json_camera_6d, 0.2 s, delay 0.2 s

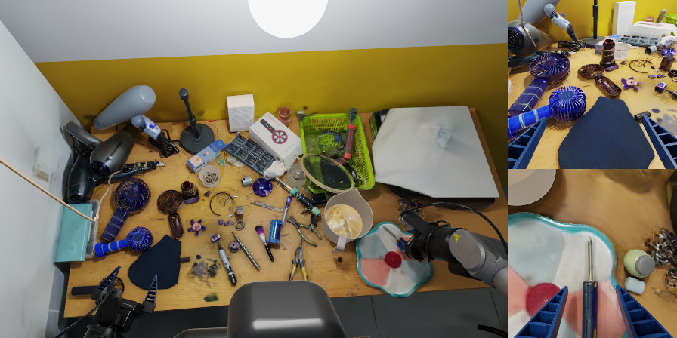R 458 211 1082, -21 10 97, 70 -68 22, 52. L -319 289 973, 21 -72 66, 97 21 -9, 101. Camera 1111, 1 -43 -90
{"right": {"position": [0.458, 0.211, 1.082], "rotation": [-0.686, -0.724, -0.071, 0.697, -0.682, 0.221], "gripper": 0.052}, "left": {"position": [-0.319, 0.289, 0.973], "rotation": [0.074, -0.661, -0.746, 0.975, 0.207, -0.086], "gripper": 0.101}}

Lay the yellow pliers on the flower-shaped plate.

{"right": {"position": [0.449, 0.208, 1.076], "rotation": [-0.694, -0.715, -0.086, 0.684, -0.691, 0.234], "gripper": 0.052}, "left": {"position": [-0.319, 0.289, 0.973], "rotation": [0.074, -0.661, -0.746, 0.975, 0.207, -0.086], "gripper": 0.101}}
